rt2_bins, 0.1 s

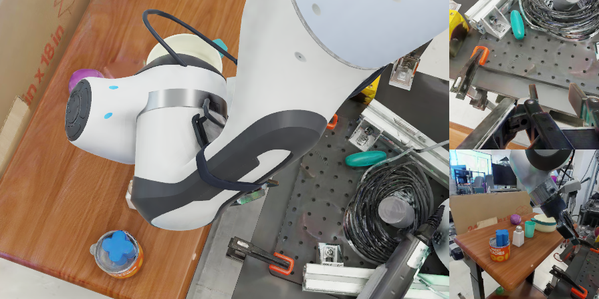R 339 37 61, -60 -29 -74, -36 93 -7, 40. Camera 304 309 870, 13 -32 -94, -93 -37 0

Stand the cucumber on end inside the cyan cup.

0 122 120 126 127 132 131 138
